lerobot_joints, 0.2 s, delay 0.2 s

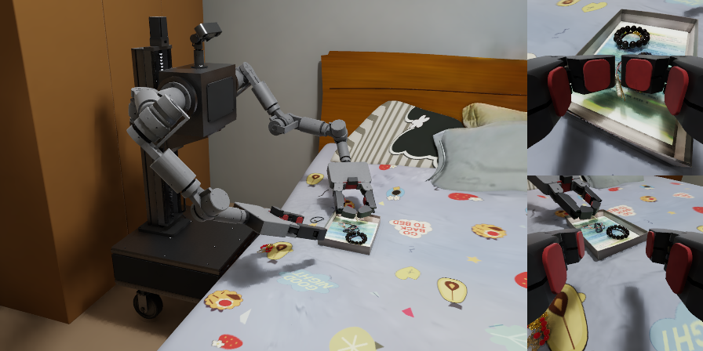R joints -8 39 -43 -72 41 -39 39, 622 -266 669, 54 75 -38, 81 -59 0, 106. L joints -129 -96 103 -46 -60 56 74, 745 38 584, 35 -78 -51, -92 -38 -5, 1. Torso joints 351. Base. Camera 974 -1689 1391, -33 88 -34, 94 35 0
{"right_j1.pos": -8.1, "right_j2.pos": 38.8, "right_j3.pos": -42.7, "right_j4.pos": -72.3, "right_j5.pos": 40.8, "right_j6.pos": -39.3, "right_j7.pos": 39.2, "right_grip.pos": 100, "left_j1.pos": -128.6, "left_j2.pos": -95.5, "left_j3.pos": 103.1, "left_j4.pos": -46.2, "left_j5.pos": -59.5, "left_j6.pos": 55.7, "left_j7.pos": 73.7, "left_grip.pos": 1, "t1.pos": 351.3, "forward.pos": 0.0, "left.pos": 0.0, "turn_left.pos": 0.0}

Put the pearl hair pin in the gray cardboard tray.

{"right_j1.pos": -8.1, "right_j2.pos": 38.8, "right_j3.pos": -42.7, "right_j4.pos": -72.3, "right_j5.pos": 40.8, "right_j6.pos": -39.3, "right_j7.pos": 39.2, "right_grip.pos": 99, "left_j1.pos": -128.6, "left_j2.pos": -95.5, "left_j3.pos": 103.1, "left_j4.pos": -46.2, "left_j5.pos": -59.5, "left_j6.pos": 55.7, "left_j7.pos": 73.7, "left_grip.pos": 38, "t1.pos": 351.3, "forward.pos": 0.0, "left.pos": 0.0, "turn_left.pos": 0.0}
